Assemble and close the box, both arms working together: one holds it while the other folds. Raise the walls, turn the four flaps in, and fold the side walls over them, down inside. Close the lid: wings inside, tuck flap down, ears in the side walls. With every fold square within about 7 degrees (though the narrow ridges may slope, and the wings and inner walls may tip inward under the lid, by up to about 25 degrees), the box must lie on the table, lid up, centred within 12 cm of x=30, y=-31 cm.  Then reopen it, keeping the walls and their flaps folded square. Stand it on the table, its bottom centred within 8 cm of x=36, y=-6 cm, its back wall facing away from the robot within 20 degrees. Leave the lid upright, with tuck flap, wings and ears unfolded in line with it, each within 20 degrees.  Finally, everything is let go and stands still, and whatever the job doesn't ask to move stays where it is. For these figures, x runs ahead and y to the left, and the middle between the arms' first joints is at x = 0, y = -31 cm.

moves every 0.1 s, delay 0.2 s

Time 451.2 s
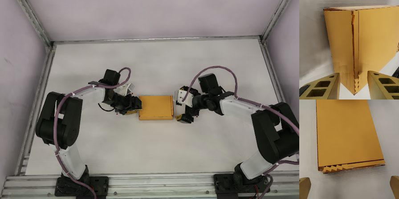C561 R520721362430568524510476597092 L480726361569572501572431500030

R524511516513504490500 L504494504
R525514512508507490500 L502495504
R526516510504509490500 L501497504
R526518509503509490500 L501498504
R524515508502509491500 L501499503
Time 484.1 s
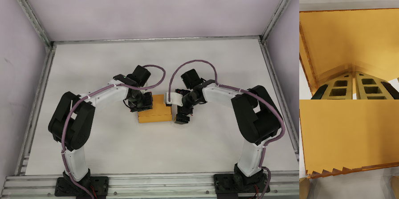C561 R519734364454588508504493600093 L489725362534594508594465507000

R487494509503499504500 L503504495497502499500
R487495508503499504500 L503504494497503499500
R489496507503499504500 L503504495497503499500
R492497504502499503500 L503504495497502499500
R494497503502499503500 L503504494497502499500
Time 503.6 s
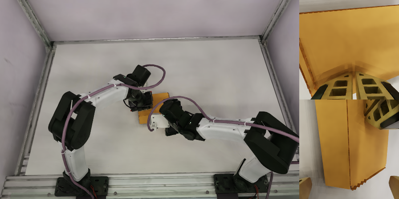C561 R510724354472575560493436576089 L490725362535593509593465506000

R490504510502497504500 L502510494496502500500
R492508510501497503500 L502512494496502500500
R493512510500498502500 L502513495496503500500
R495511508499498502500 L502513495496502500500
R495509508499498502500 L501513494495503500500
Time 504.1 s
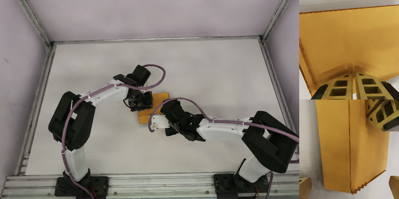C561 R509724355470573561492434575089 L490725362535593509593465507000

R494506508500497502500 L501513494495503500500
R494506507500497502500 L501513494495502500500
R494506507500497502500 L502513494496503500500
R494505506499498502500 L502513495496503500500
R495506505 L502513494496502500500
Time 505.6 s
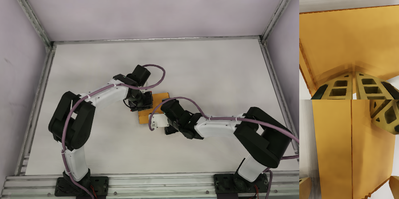C561 R508727357468573560492435575089 L490725362535593509593465507000

L502513495496502500500
L502513494496503500500
L501513493495503501500
R501502500 L501513493495502501500
R500504499 L501513494496502500500
R500504500 L502513495496502500500
R500503501 L501513494496502500500
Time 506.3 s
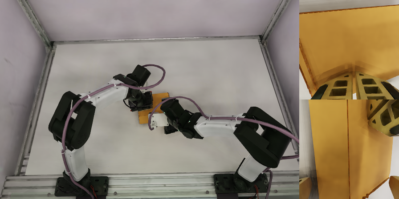C561 R507727358468573560492435575089 L490725362535593509593465507000

R500501502 L501513493495502500500
R500500503 L501513493495503501500
R500500504 L501513493495502501500
R499500504 L501513494496502500500
R499500502 L502513495496502500500
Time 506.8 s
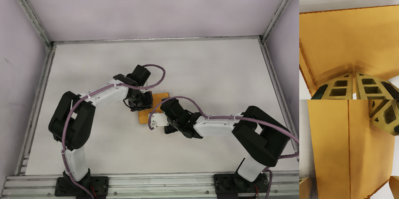C561 R508728359468573560492435575089 L490725362535593509593465507000

L501513494496503500500
L501513494495502500500
L501513493495502501500
L501513493496503501500
L501513494496502500500
L501513494496502500500
L501513494496502500500
L501513493495503501500
L501513493495503501500
L501513494496502501500
L502513495496502500500
L502513495496502500500
R500499502 L501513494496503500500
R500498503 L501513494496502500500
R500497505 L501513493495502501500
R500496505 L501513493495502501500
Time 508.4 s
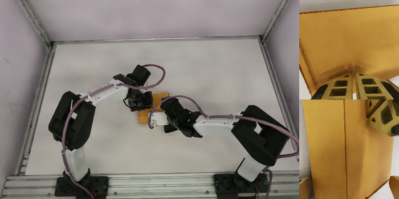C561 R507728359468573560492435575089 L490725362535593509593465507000

R500495504 L501513494496502501500
R500493503 L502513494496503500500
R500492502 L502513495496502500500
R500490501 L501513494496502500500
R501489500 L501513494496502500500
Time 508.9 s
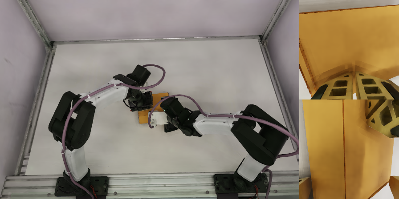C561 R507728360468574559491435576089 L490725362535593509593465507000

R501487498 L501513493495503501500
R501485496 L501513493495503501500
R501484494 L501513494496502501500
R502481493 L502513495496502500500
R503480492 L502513494496502500500
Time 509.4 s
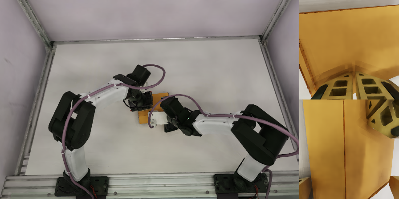C561 R507728360468574559491436576089 L490725362535593509593465507000

R503478492 L501513494496502500500
R503478492502502501500 L501513494496502500500
R502480495503502501500 L501513493495502501500
R502483497503503501500 L501513493495502501500
R502485499503503502500 L501513494496502501500
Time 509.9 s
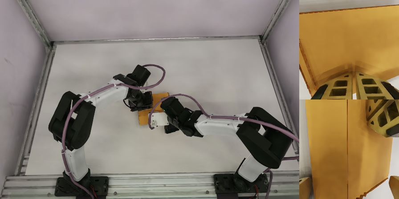C561 R507726357468575558490437577089 L490725362535593509593465507000

R503485499503503502500 L501513494496502500500
R502485499503503502500 L501513494496502500500
R502485499503503502500 L501513494496502500500
R502487500503503501500 L501513493495503501500
R502490502503502501500 L501513493495503501500
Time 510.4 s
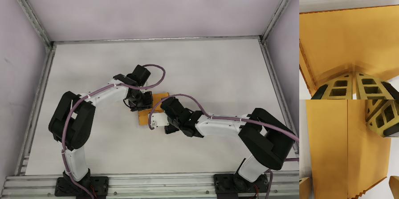C561 R507725357467575558490437577089 L490725362535593509593465507000

R502494504502502501500 L501513494496502501500
R501496505 L502513494496502500500
R501497504 L501513494496502500500
R500497503 L501513494496502500500
R500497503 L501513493495502501500
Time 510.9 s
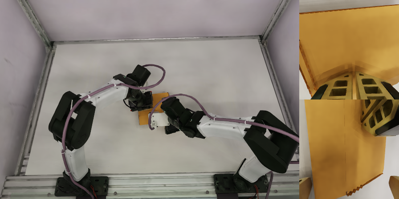C561 R508722356467574558491436576089 L490725363535593509593465507000

R499498503 L501513493495502501500
R499498503 L501513493495502501500
R499498503 L501513494496502500500
R499498503 L501513494496502500500
R499498502 L501513494496502500500
R499498502 L501513493495502501500
R499498502 L500513493495502501500
R499498502 L501513493495502501500
R499498502 L501513494496502500500
R499499502 L501513494496502500500
R499498502 L501513494496502501500
R498498501 L500513493495502501500
R499496501 L500513493495502501500
R499493501 L501513493496502501500
R499490501 L501513494496502501500
R499487501 L501513494496502501500
R498486502 L501513493496502501500
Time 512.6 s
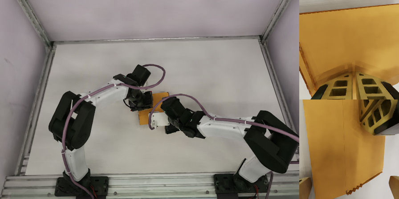C561 R508722356468574559491435576089 L490725363535593509593464506000

R498485503 L501513493495502501500
R498487505 L501513493495503501500
R501494501498499498500 L501513493495503501500
R504507496495498495500 L501513493495502501500
R505513494493497494500 L501513493495502501500
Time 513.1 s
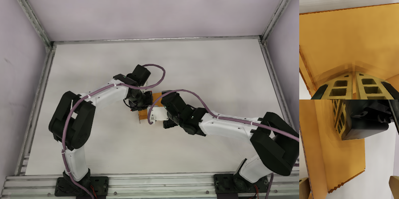C561 R506713360466568565497430572089 L490725363535593509593464506000

R505513495492496493500 L501513493495503501500
R504515496492496493500 L501513493495503501500
R504518494491496493500 L501513493495502501500
R504524490489495492500 L501513493495502501500
R504530484488495491500 L501513493495502501500
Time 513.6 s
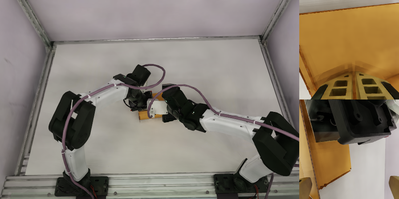C561 R506708364465565568500428569089 L490725363535593509593464506000

R504534479488494491500 L501513493495503501500
R504539475487494491495 L501513493495503501500
R505541473487494491495 L501513493495503501500
R505543471487494491495 L501513493495502501500
R506545470487495491495 L501513493495503501500
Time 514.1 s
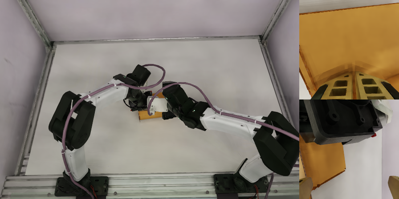C561 R506706366465563569501426568086 L490725363535593509593464506000

R505541472488495492495 L501513493495502501500
R504540471488495492495 L501513493495502501500
R505542470488495492495 L501513493495503501500
R506541470488495492495 L501513493495502501500
R507542469488496492495 L501513493495502501500
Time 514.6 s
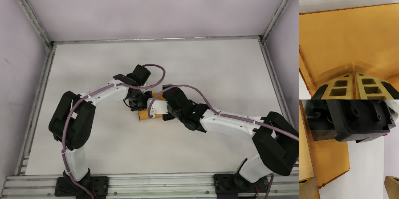C561 R506708365465564569500427568077 L490725363535593509593464506000

R508543468487496491495 L501513493495503501500
R508540471488496492495 L501513493495503501500
R507535475489496492495 L501513493495502501500
R507533477489497493495 L501513493495502501500
R506531478489497493495 L501513493495502501500
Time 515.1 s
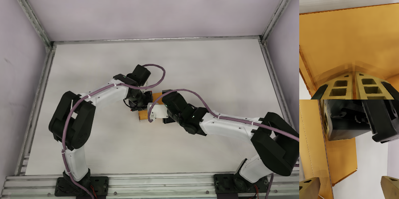C561 R506712362465565568499428569068 L490725363535593509593464506000

R506531478489497493495 L501513493495503501500
R506531478489496493495 L501513493495503501500
R507529479490496493495 L500513493495502501500
R506526483491497493495 L501513493495502501500
R505520487492498494495 L501513493495503501500
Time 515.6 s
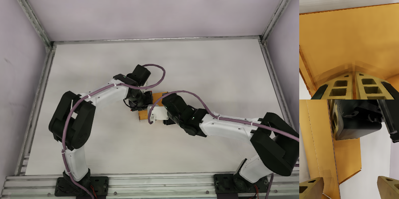C561 R506713361465566567498428570061 L490725363535593509593464506000

R503514491494498496495 L501513493495503501500
R503510495496499497495 L501513493495502501500
R501505498498499499495 L501513493495502501500
R501502500499500499495 L501513493495502501500
R500501501500500500495 L501513493495502501500
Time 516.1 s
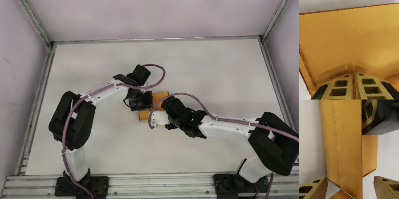C561 R508719356468573561493434575051 L490725363535593509593464506000

R500499502501500500495 L501513493495503501500
R500498502501500500495 L501513493495502501500
R500498502501500500495 L501513493495502501500
R500498502501500500495 L501513493495502501500
R500498502501500500495 L500513493495502501500
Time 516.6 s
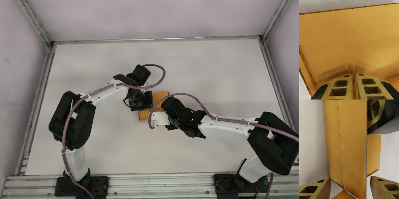C561 R508720356468573560492435576043 L490725363535593509593464506000

R499498501501500500495 L501513493495503501500
R499498501501500501495 L501513493495502501500
R499498501501500501495 L501513493495502501500
R499498501501500501495 L500513493495502501500
R499498501501500501495 L501513493495502501500
